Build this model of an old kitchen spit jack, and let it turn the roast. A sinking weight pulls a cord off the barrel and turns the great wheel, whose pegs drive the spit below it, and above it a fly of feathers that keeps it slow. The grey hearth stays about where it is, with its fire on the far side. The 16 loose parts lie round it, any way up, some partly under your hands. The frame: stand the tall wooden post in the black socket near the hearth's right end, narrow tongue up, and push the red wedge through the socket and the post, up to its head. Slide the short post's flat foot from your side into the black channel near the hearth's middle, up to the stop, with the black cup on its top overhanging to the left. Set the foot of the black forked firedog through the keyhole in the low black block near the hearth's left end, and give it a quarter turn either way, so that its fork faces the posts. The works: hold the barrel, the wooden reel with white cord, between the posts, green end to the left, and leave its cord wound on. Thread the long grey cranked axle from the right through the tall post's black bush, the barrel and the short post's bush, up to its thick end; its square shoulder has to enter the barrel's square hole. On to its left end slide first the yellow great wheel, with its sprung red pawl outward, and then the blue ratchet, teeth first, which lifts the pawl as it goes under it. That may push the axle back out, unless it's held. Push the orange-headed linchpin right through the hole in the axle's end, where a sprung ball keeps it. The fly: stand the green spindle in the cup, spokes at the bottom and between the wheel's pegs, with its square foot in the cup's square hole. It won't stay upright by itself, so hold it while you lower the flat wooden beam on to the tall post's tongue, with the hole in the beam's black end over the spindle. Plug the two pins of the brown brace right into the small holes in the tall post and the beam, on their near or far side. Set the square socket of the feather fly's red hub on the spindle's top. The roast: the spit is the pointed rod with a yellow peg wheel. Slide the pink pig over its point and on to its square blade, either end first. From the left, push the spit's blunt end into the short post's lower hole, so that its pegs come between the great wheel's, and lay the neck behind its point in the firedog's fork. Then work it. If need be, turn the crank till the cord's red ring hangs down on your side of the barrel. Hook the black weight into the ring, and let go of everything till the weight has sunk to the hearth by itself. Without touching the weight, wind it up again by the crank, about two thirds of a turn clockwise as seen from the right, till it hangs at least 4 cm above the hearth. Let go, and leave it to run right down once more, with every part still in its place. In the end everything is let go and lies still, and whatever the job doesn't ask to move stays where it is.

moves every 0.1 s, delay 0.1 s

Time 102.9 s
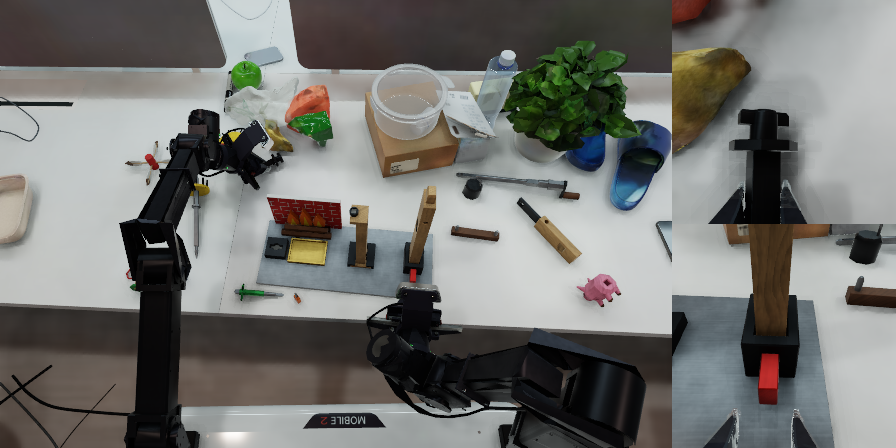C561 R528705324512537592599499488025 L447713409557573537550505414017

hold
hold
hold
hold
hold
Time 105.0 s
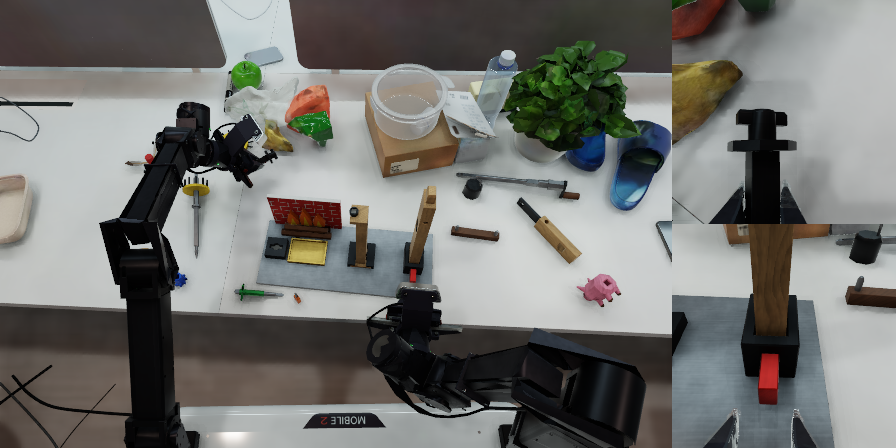C561 R528705324512537592599499488025 L446703403556574537552504414017

R492484485491492495500 L509482484514509502490
R490482483488489493500 L512473481520512503490
R493486484487489492500 L514469483522513503490
R492487487487489492500 L513475482521512503490
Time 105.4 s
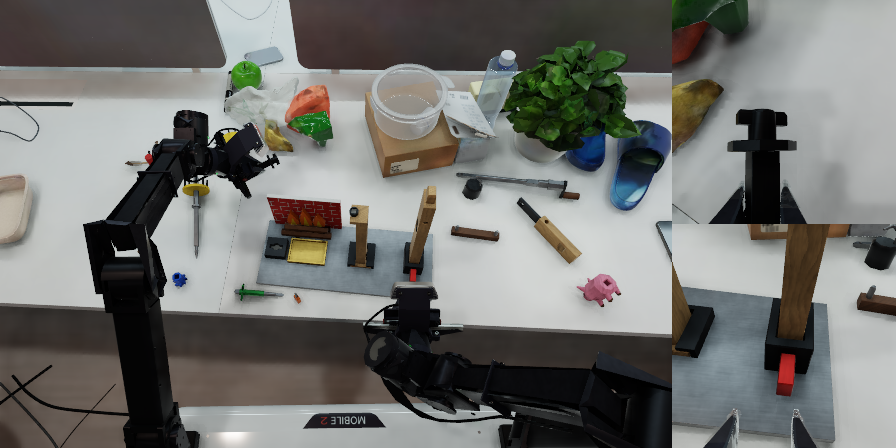C561 R524698320505545589600494497025 L448697396558570542542518411017

R491487489487488492500 L512478482520511504490
R491487490487487492506 L511479482521511504490
R491487491488487493505 L512478482521511503490
R491487493488487494505 L512479482521511503490
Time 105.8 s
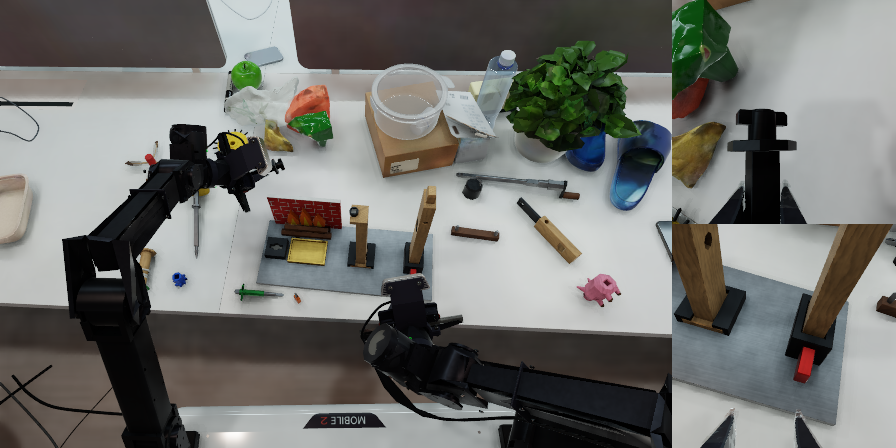C561 R521692317497558582598488513029 L452690388562562549529540413017

R491487494488486494500 L512480481521511504490
R490486495489486495500 L512480480521511504490
R490487495489485496500 L512480480521510504490
R489486496489485496505 L512481480521510504490
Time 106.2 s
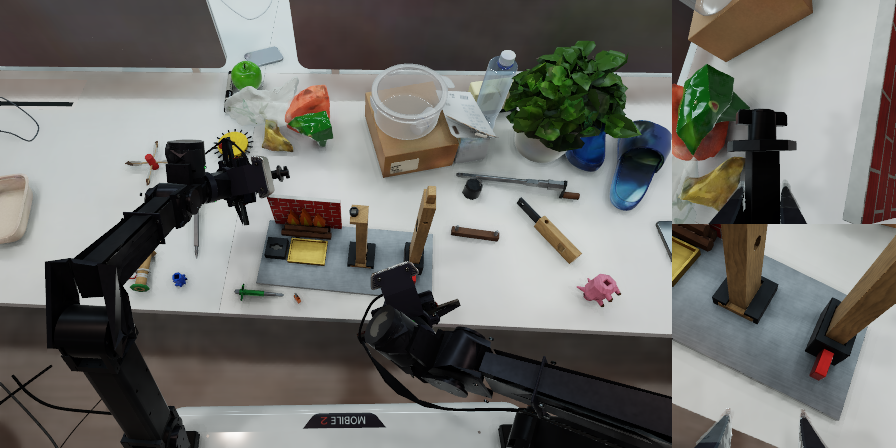C561 R517686315488569572594485530032 L457683379566552554515561423017

R489486496489485497505 L512482481522510504490
R489486496490484498505 L511483480522509503490
R489487497490484498500 L511483480521509503490
R488486498490484499500 L511482480521508503490
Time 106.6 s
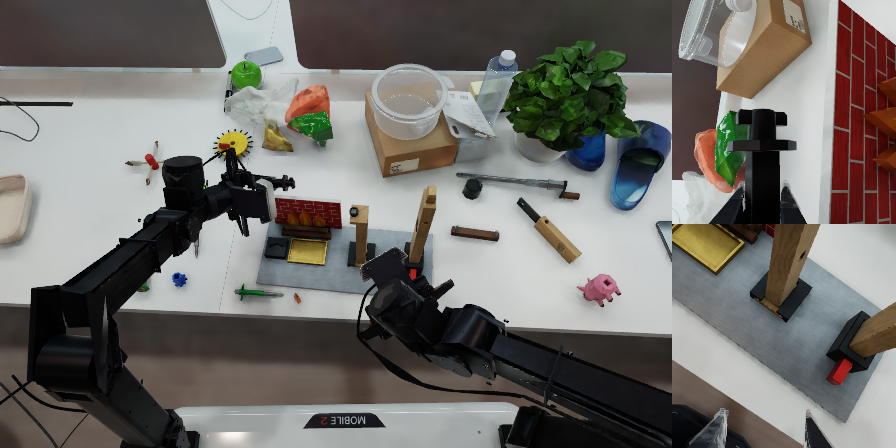C561 R514680315479576561588488545037 L460677372570543557504578437017

R487486498490484500500 L511483480522508504490
R487486497491483501505 L511484480522508504490
R488486498491483502505 L512484480522507504490
R488486499492483502505 L511485480522507503490
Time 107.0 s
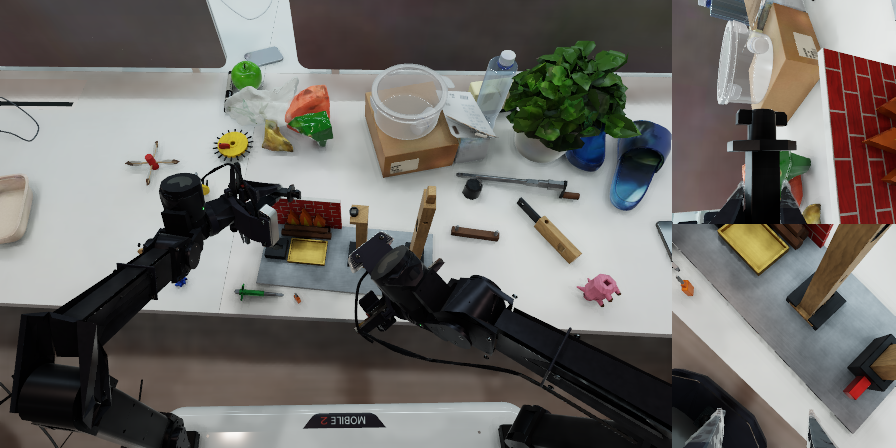C561 R509674315467583546577495564041 L465671363576530558493592462017

R487486499492483503500 L511486479522507503490
R486486499492483505500 L510486479522506503490
R486486500492483506500 L511485479523505503490
R486485501493483506505 L511486479523505502490
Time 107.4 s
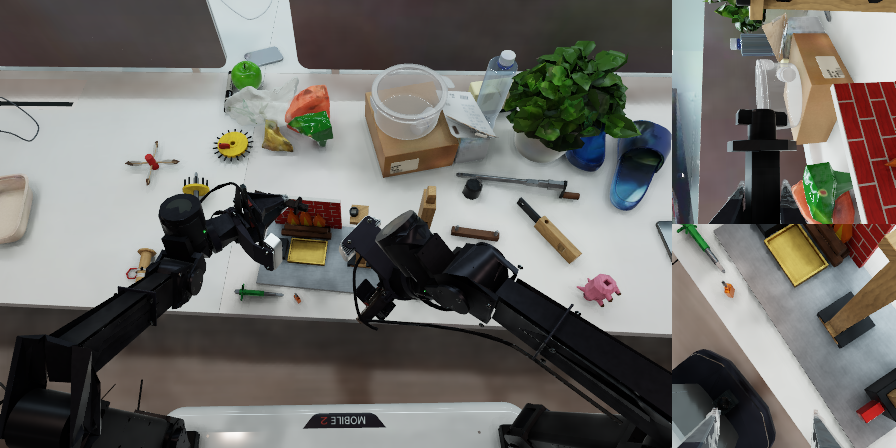C561 R505668317457585531564505576045 L469666354580518557487598488017

R486485501494483507505 L510487479523504502490
R487485502494483508505 L510487479523504502490
R486485502494483509500 L510487479523504502490
R486485504495483510500 L510488479523503502490
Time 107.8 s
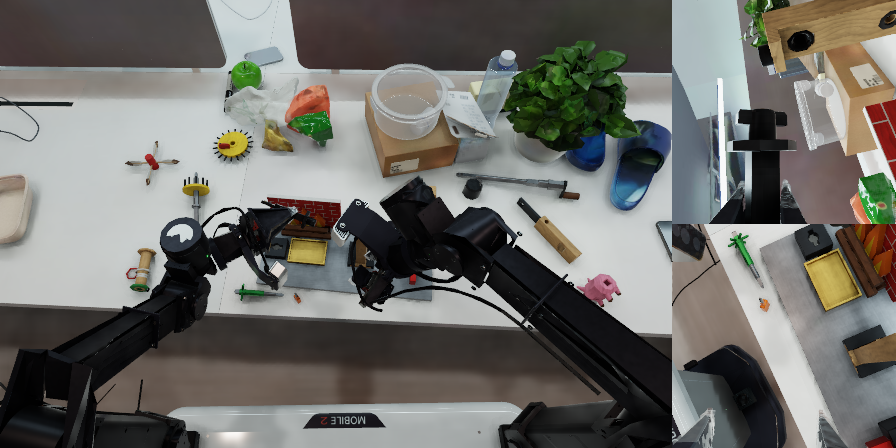C561 R500663319446582516549515586050 L473662345584505553484597516017

R486485504496484511500 L509489480523503501490
R487486506496485512500 L508490481521502500490
R487488506497487511500 L507492484519501500490
R489490505497489509500 L506495487515500500490
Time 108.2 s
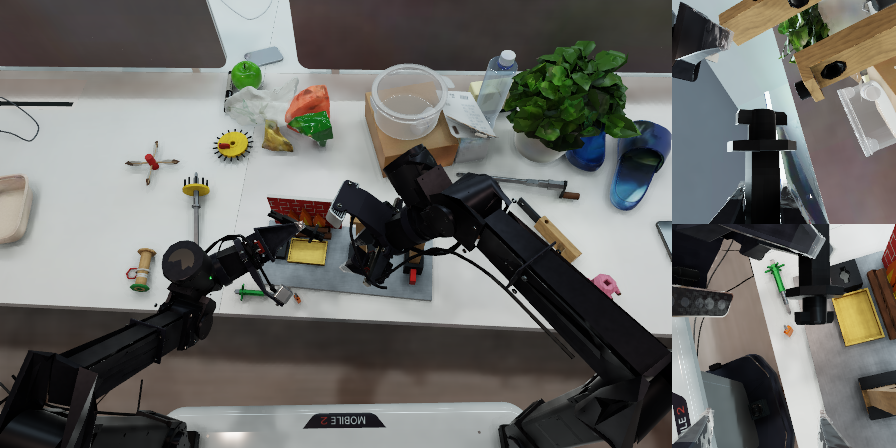C561 R496658323436577504533523591051 L477659338587495548484590540017

R491492504498491508500 L504497491512499500490
R493493504498493507500 L503498494509498500490
R494494503498494507500 L502499497507498499490
R495494503498495506500 L501499498506498499490
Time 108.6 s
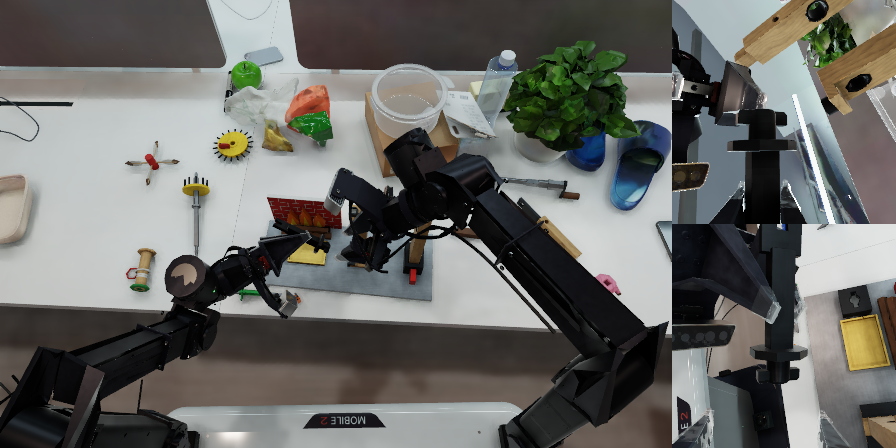C561 R493656327429571496522527594051 L480657332589488543485582555017

R495494502498495506500 L500500498506498499490
R495494502498495506500 L501500497506498499490
R495495502498495506500 L501500498506498499490
R496495500499496504500 L500499500504497499490
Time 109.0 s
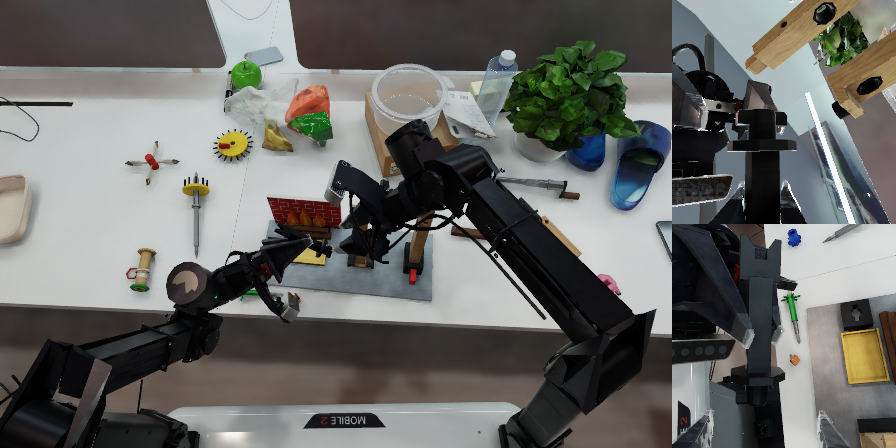C561 R492656329426567493517529594051 L481657330590484541485577562017

R497496497499497503500 L499500503501497499490
R497496496499498503500 L498500504500497499490
R497496496498498503500 L498500504500497499490
R497496496498498503500 L498500504499497499490
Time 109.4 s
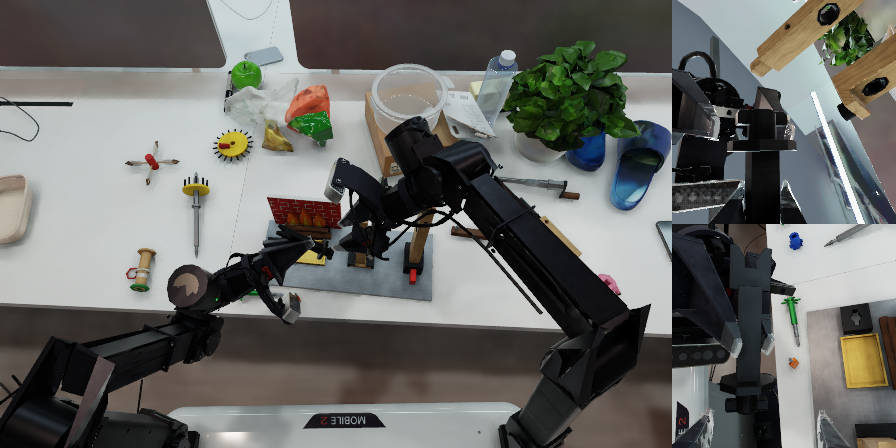C561 R492656330426567492516529594051 L481656329590483541485576564017

R497496496499498503500 L499501503
R498497497 L500501502
R499498498
hold
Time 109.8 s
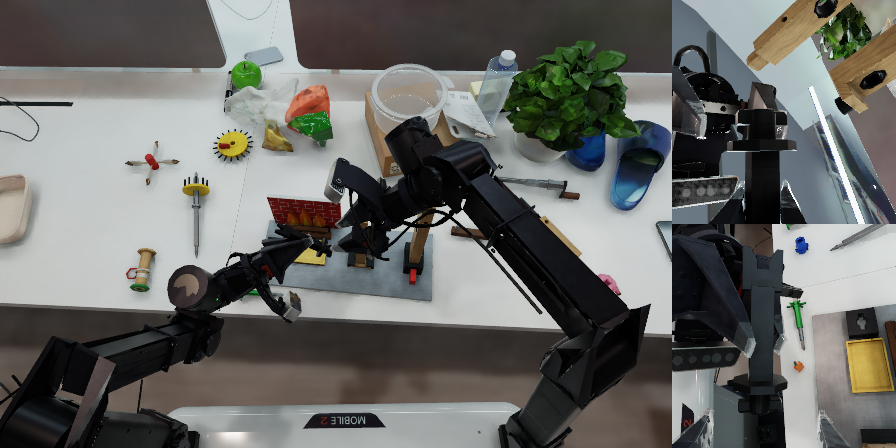C561 R492655329425565490514530594051 L481656330589483543484576563017

hold
hold
R494504498
R489508497500501501500
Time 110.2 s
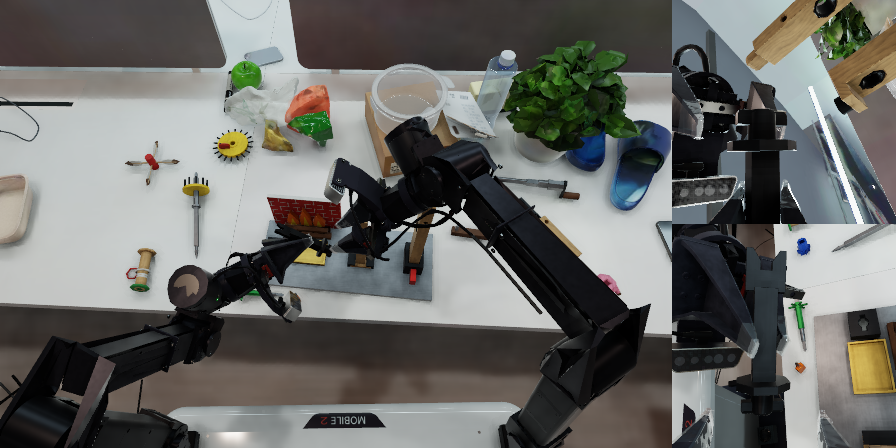C561 R491655329424565490513530594051 L481656330589483543484576563017

R487509497
R489506499
R493504501501503500500
R495505502501503499500
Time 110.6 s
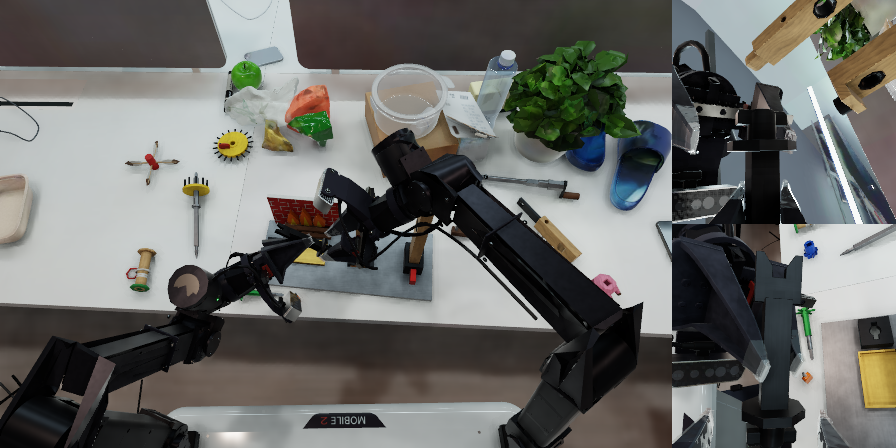C561 R487658327423563489512531594051 L481657330589483543484576563017

R495505503
R495505502
R495506502
R495507502
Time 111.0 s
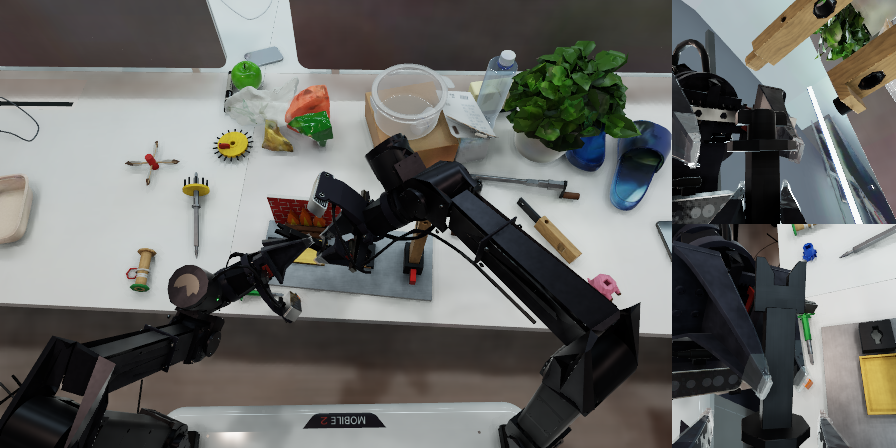C561 R485659327423563490513530594051 L481657330589483543484576563017

R497505503501501499460
R499504503501501499460
R500503502500501500463
R499502501499501500467
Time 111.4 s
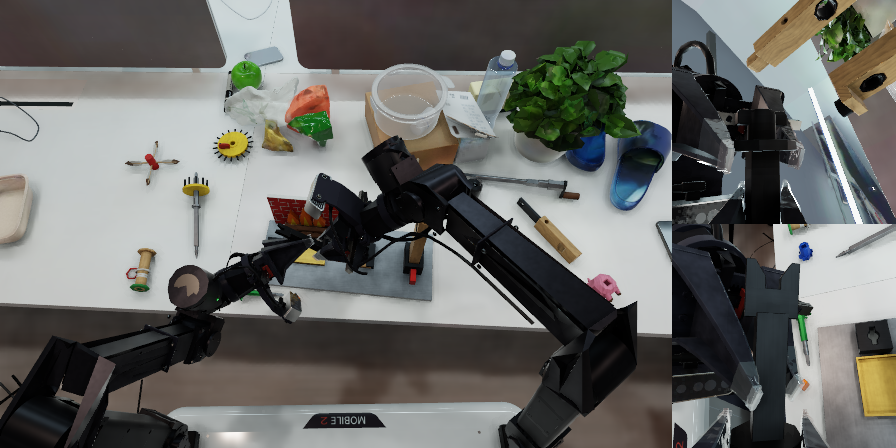C561 R484660327424564492514529594034 L481657330589483543485577562017

R499501501500501500467
R499501501500500500467
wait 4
L499499501501499500515
L499499501501499500515
L500500500501500500512
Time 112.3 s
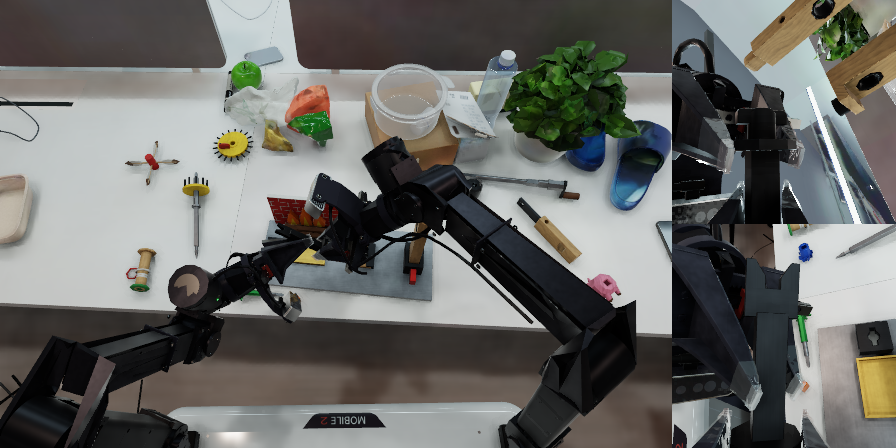C561 R484661327423564491514530594034 L480657330588483544484577562023

R501499500 L501502497
R502499500 L501502497
L501502498
L501502498
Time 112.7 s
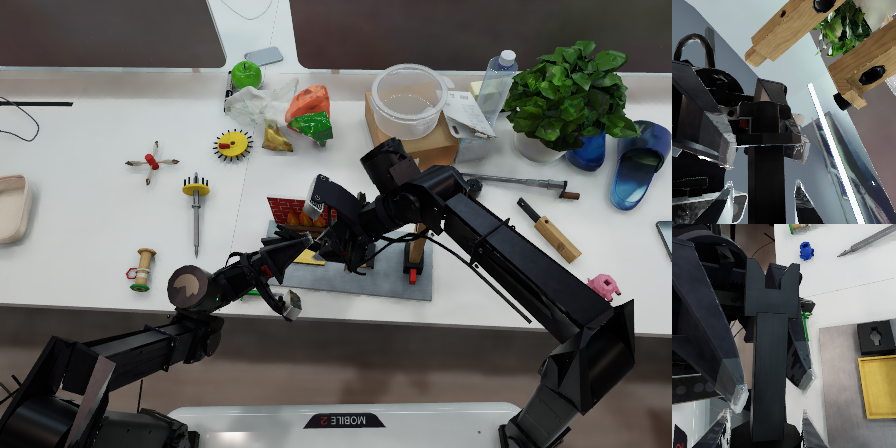C561 R483661327423564491514530594034 L480656330588482544484576563030

L501502499
L500502500
hold
hold
hold
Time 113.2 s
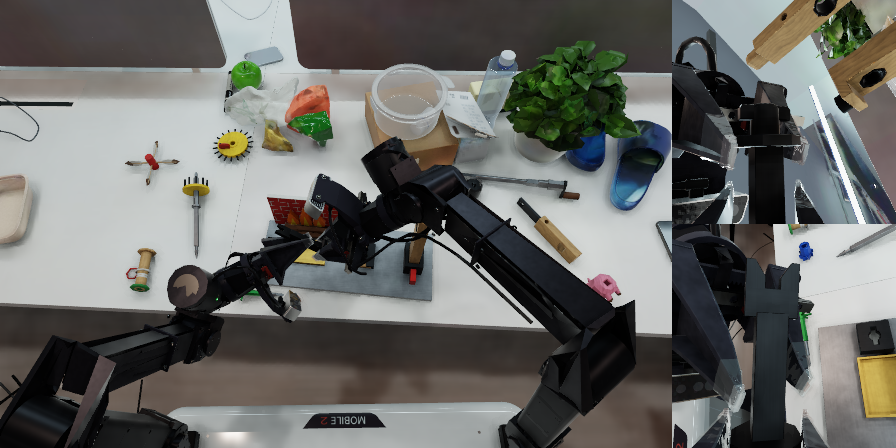C561 R484661327423564491514530594034 L481656330588482543484576563030

hold
L488503494
L476506489
L470504485
L471502484
R510491502505497498490 L481498489495502505500
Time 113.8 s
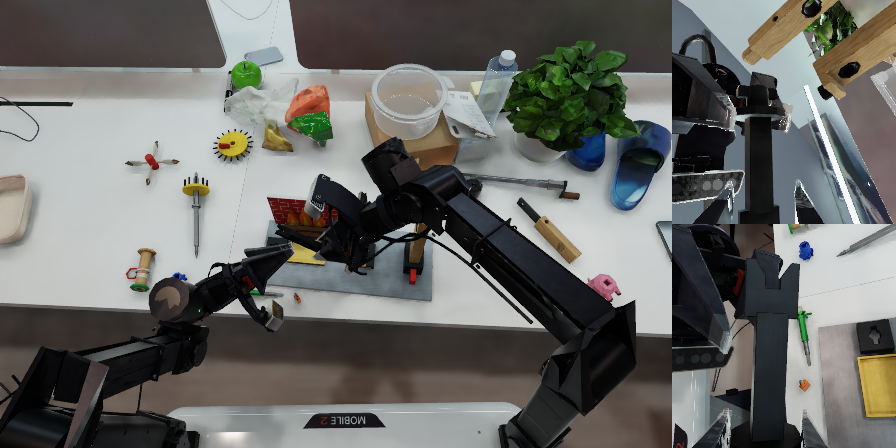C561 R484661327423564491514530594034 L472660326588484544483577562030

R520483504511493496490 L491494495488504510500
R520482504515489495490 L495499500482505512500
R516487502515488494490 L495506501478505513500
R509494500514487494490 L495504499478506511500
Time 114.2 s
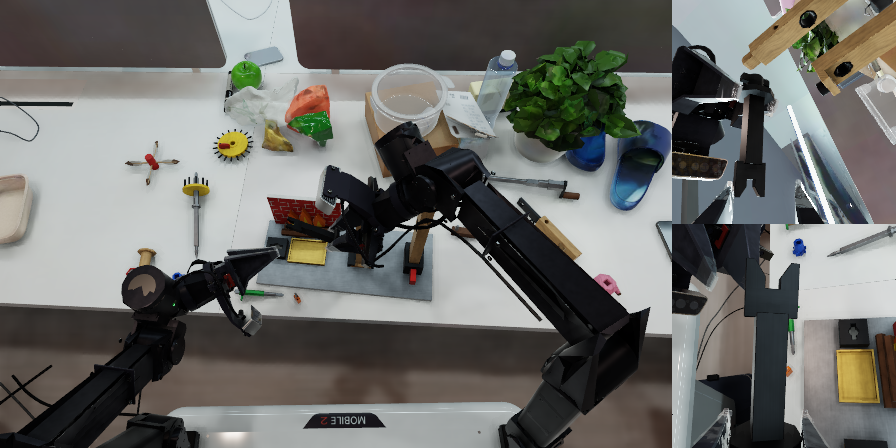C561 R489656329426567494510519598034 L467656325591495542478580555030

R505498502514488494490 L495502498478507509500
R501502503513488494490 L495502497478508506500
R499504502513487494490 L495500496478509504500
R495508502513486494490 L495499495478509501500
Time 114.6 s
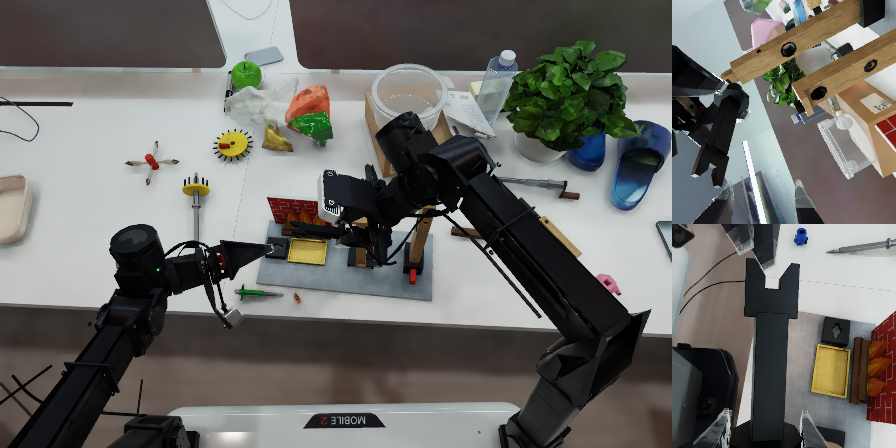C561 R492653330432573496494499600034 L465656326593517533472591532030

R492511502513486494490 L495497494478509499500
R491512502510489495490 L498498494486507498500
R492511501507492496490 L500499494493504498500
R492508502505495498490 L501498496499502498500
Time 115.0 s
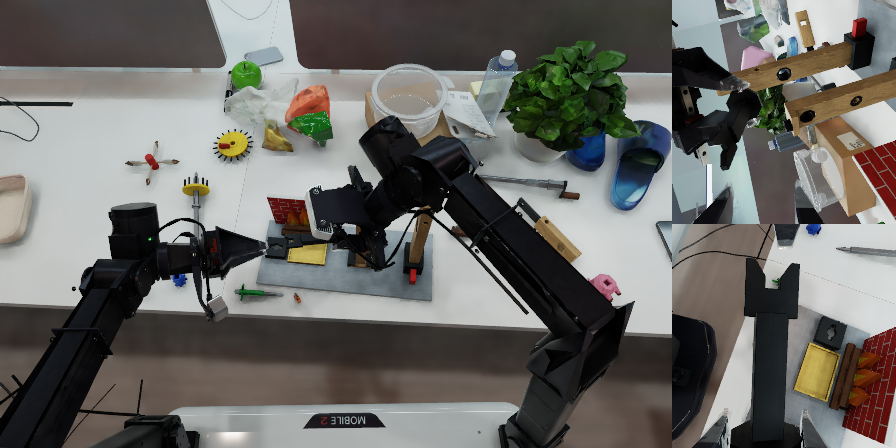C561 R489656330438578497478487597034 L463656325595523521473596513030

R492507502504496499490 L501496497
R493508503504496499490 L501496498
R494510502504496498490 L501497497
R493509502504496498490 L501497498
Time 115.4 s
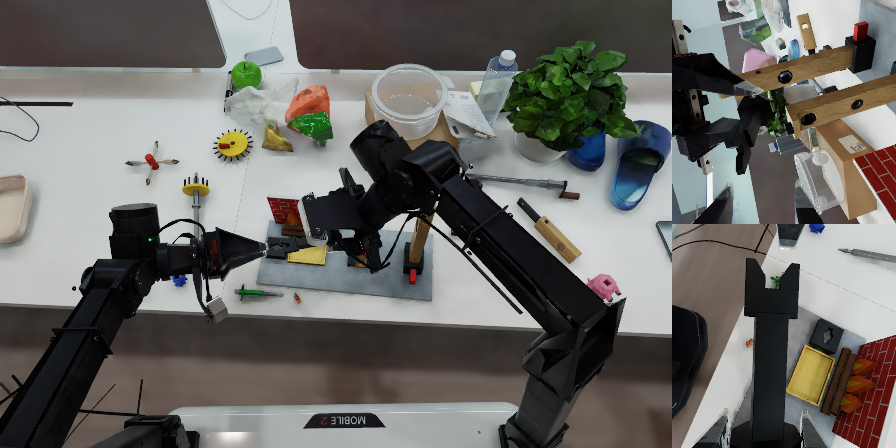C561 R488658330439579498474483595034 L463655325595523521474596513030

R495506501502497499490 L500498499
R496504501
R498503501
R498503501
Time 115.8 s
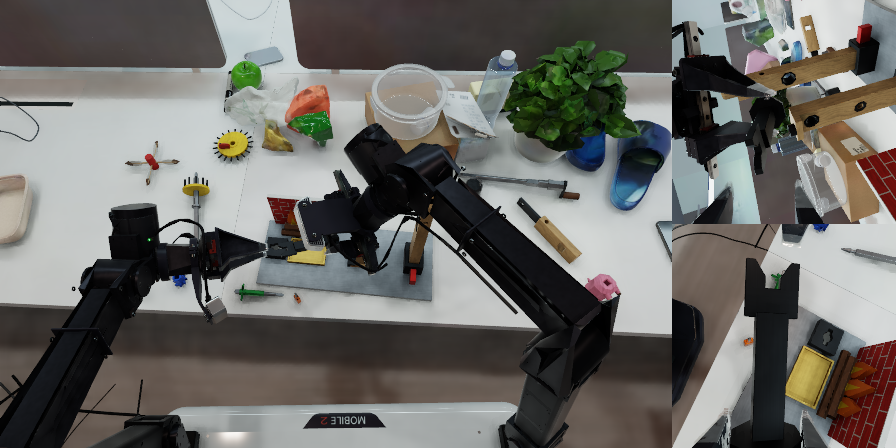C561 R486660330440580498471480594034 L463655324596522520475596513030

R498502501
R498502501
R498502501
hold
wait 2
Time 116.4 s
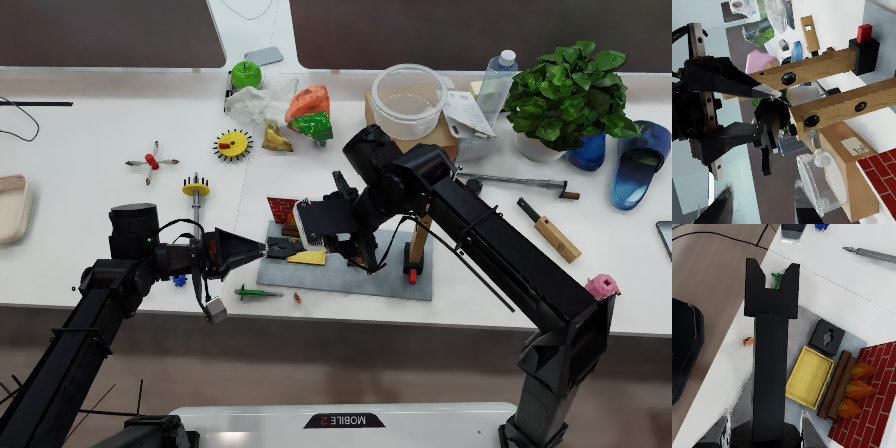C561 R486661330440580498470481594034 L463655324596522520475596513030

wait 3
L513502502498500501500
L523504504496499501500
L525506506496498501500
L515505507497497501500
L512505507498497501500
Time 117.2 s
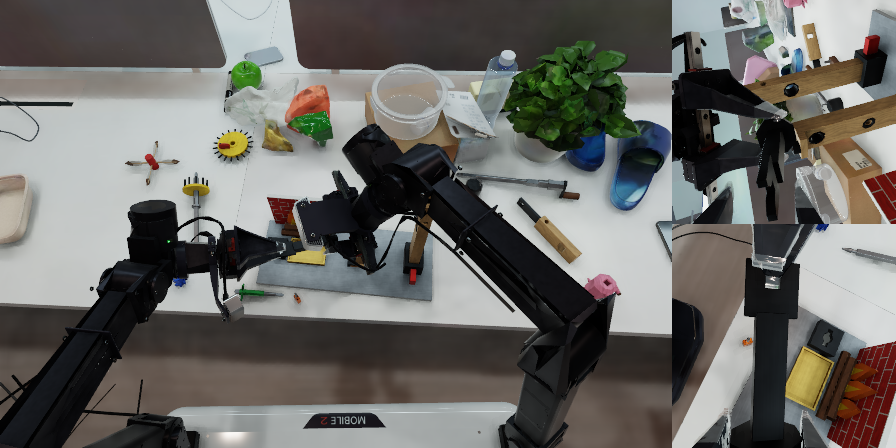C561 R486661330440580498470481594034 L471655325596523518475596511030

L512507506498497501500
L512507505498498501500
L510505505
L505504505
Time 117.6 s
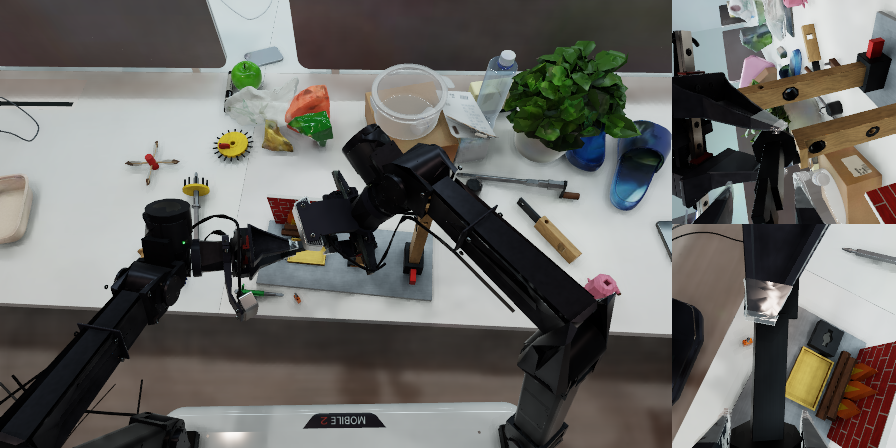C561 R486661330440580498470481593034 L475656326596523518475596508030

L505504505
L506504505
L507504505
L507505505
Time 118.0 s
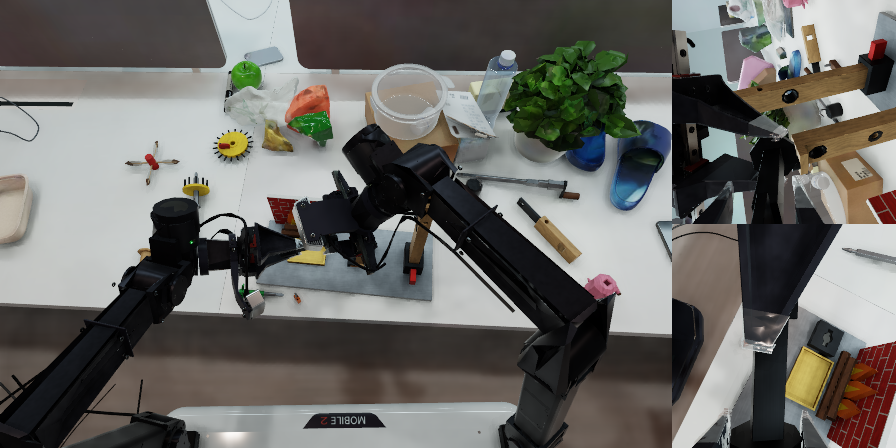C561 R486661330440580498470481593034 L477657326596523518475596508030

L506505504
L503504503500498501469
L500503503500498501469
L500503503500498501482
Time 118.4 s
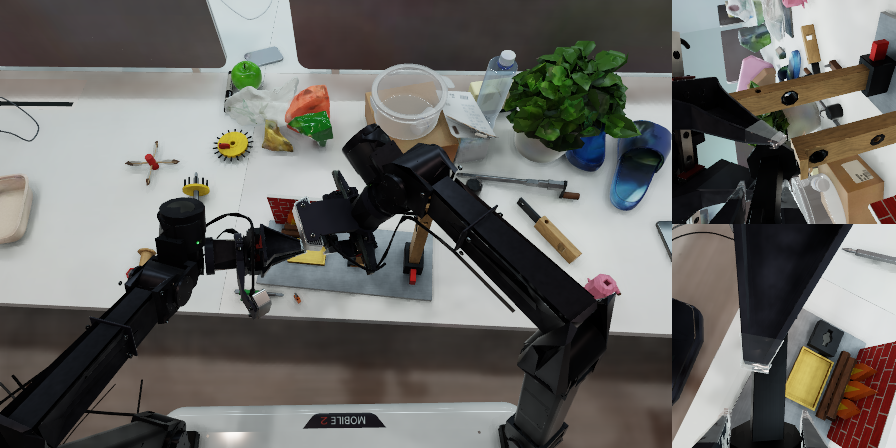C561 R486661330440580498470480593034 L479658327595524518475596508016

L500502503500498501487
L500502503500498501487
L500502502500498501487
L500501502
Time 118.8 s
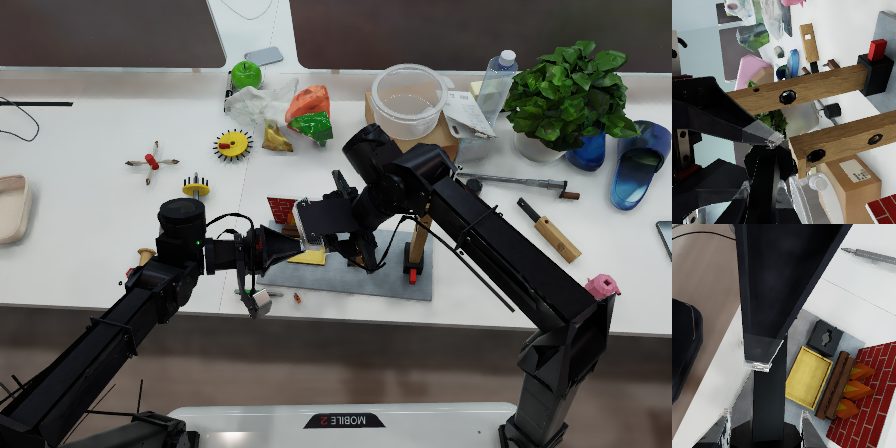C561 R486661331440580498470480593034 L479658327595524518474596507013

L500501502
L500501502
hold
hold
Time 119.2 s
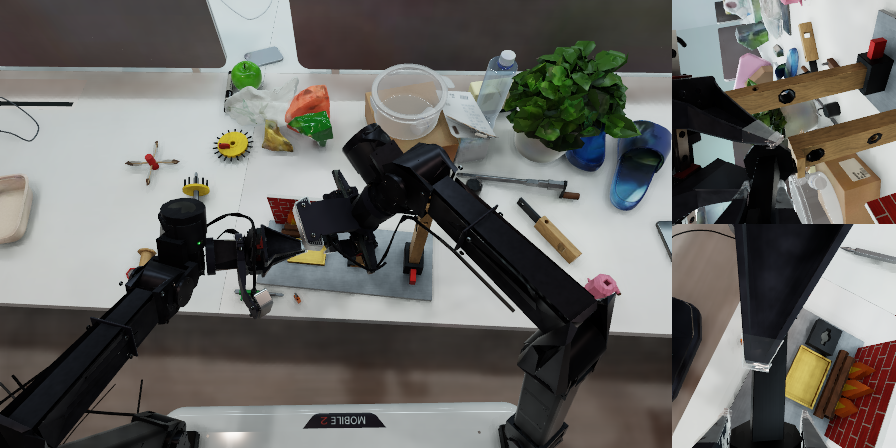C561 R486661331440580498470480593034 L479658327595524519474596507013

hold
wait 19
R500500499500500500514
R500499499500500500513
R500499499500500500511
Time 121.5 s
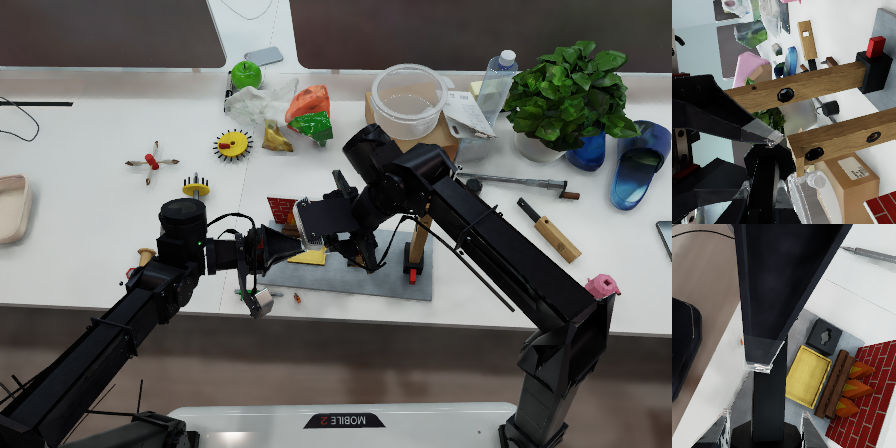C561 R485661330439579497470481593039 L479658328595525521473596507013

R505502504502501498500 L501498496500503498488
R507503508504503497500 L501497495500504498488
R506503508504502497500 L501497494500504498488
R505502507503502497500 L501498495500503498490
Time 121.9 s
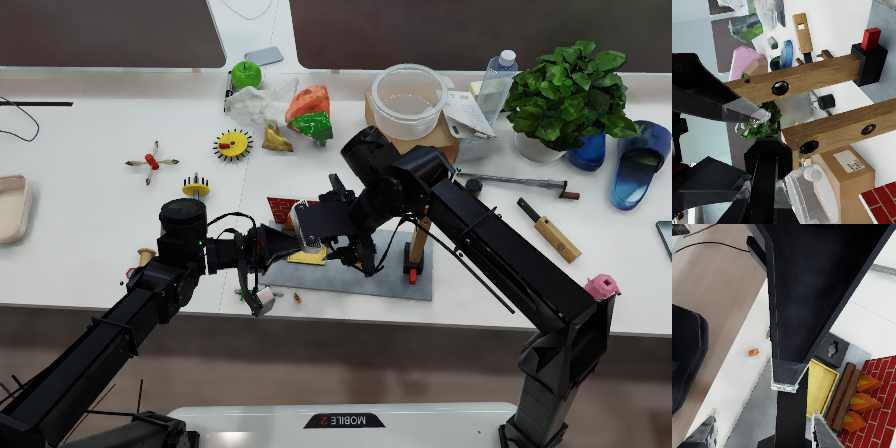C561 R485660329438579495469481593045 L479659328594526522472596507012

R504502505502501498500 L501498497
R502501502 L500499499
hold
hold
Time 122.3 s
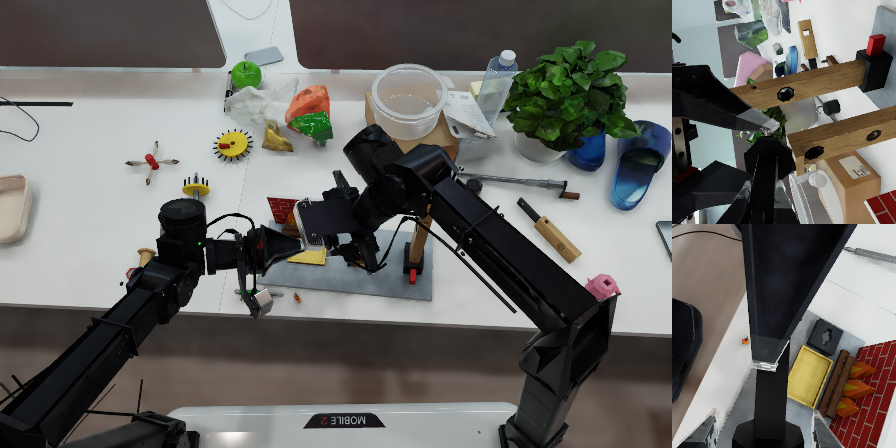C561 R486661330440580498471480594045 L479658327595524520474596508012

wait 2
R507490500
R515479500
R521473500
R523472498
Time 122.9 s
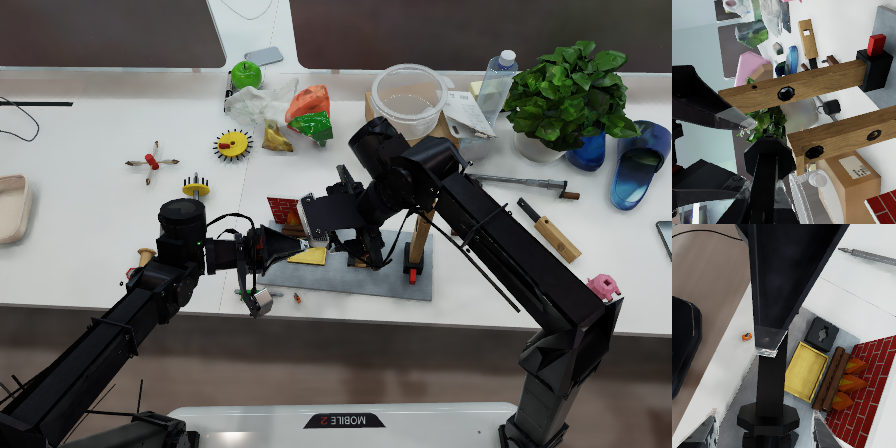C561 R489656331440580499470479593045 L479658327595524520474596508012

R514483497 L497505504493496503490
R505494496 L494509508487492505490
R500500497 L492513512483489507490
L492514512482488507490
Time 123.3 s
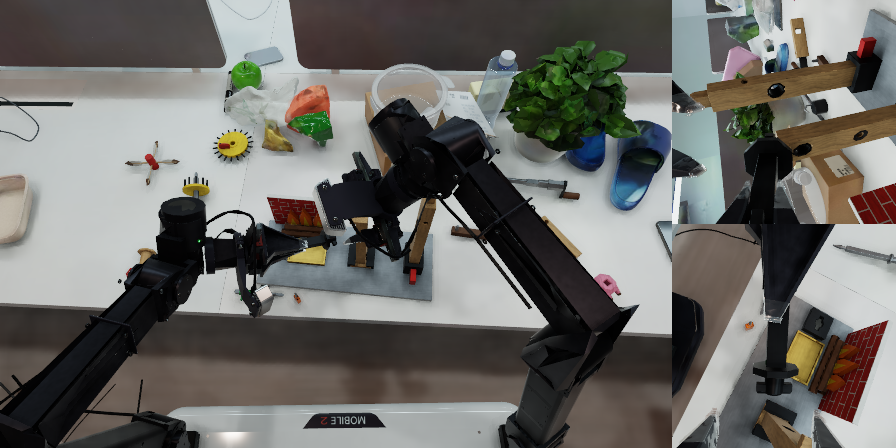C561 R494650331440580499470479593045 L478660329593529522471596497012

L491514512482488508490
L491514512482488508490
L490515512482487509490
L490516511482487509490
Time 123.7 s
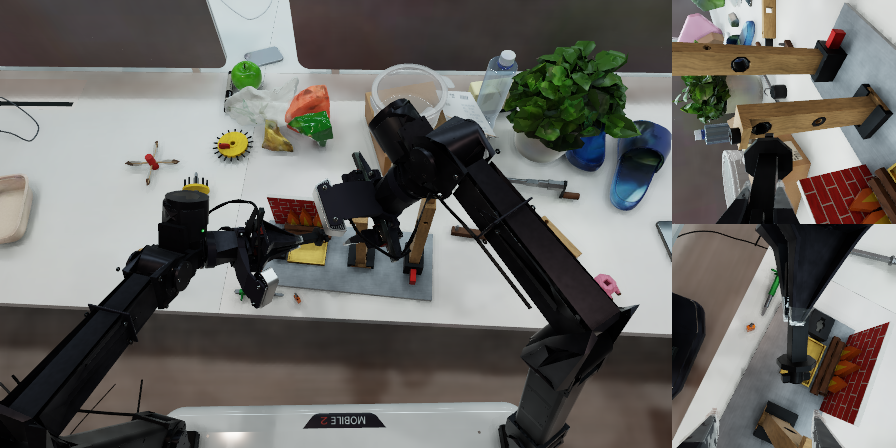C561 R494650331440580498470480593045 L475665333587542526465589472012

L490515511482488509490
L491515510482488509490
L491515510483488510490
L491515509483488510490
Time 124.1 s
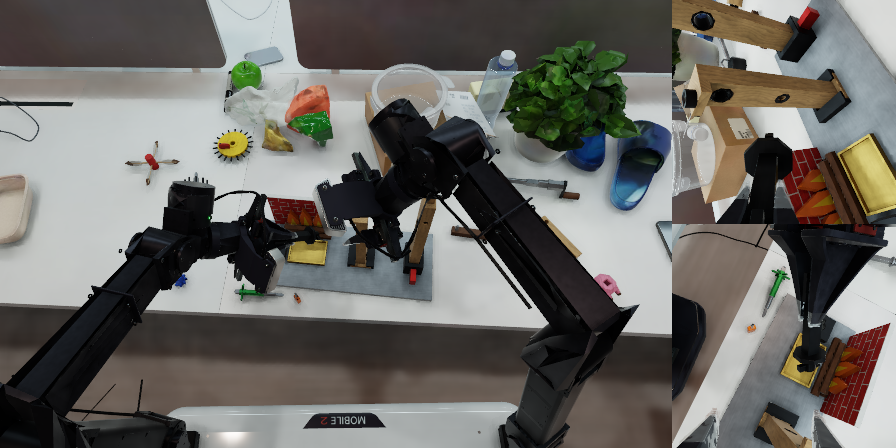C561 R494650331440580498470480593045 L472669337578556528462577449012

L490515509484488510490
L490515508484488511490
L490515508484488512490
L490515508484488512490
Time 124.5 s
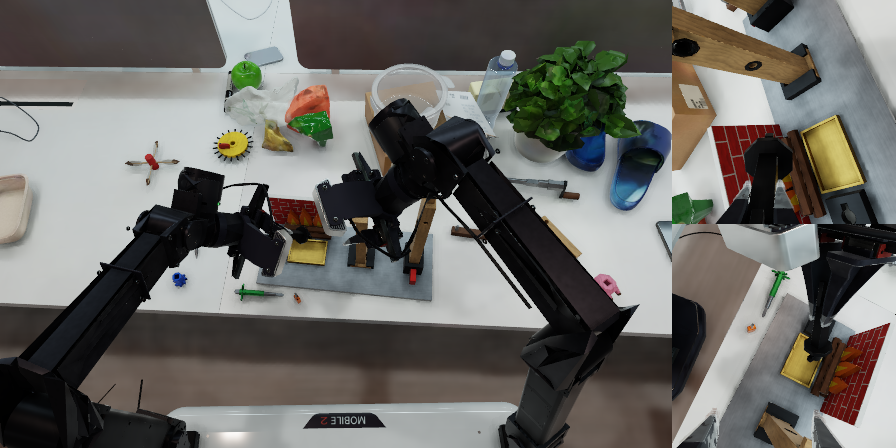C561 R494650331440580498470480593045 L469674341567570525463561430012

L489516508484487512490
L489516508485487512490
L489515507485488513490
L489514507486488514490
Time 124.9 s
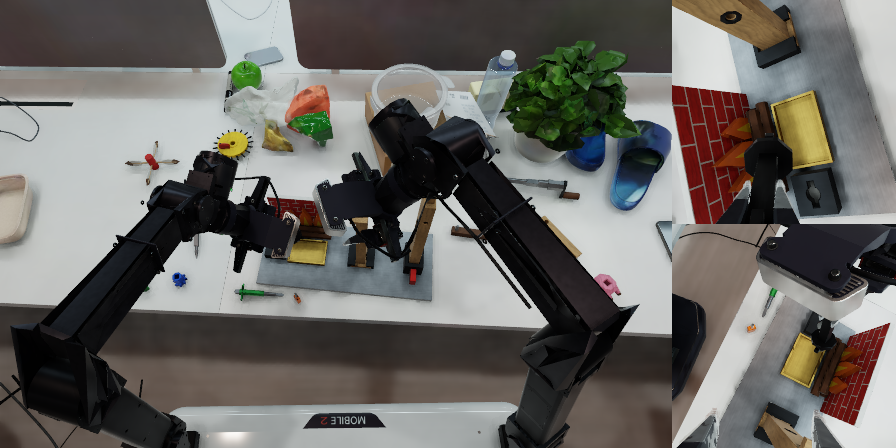C561 R494650331440580498470480593045 L466679345553583520468541415012

L488515507486488514490
L487515507486488515490
L487515506487488516490
L487515505487489516490
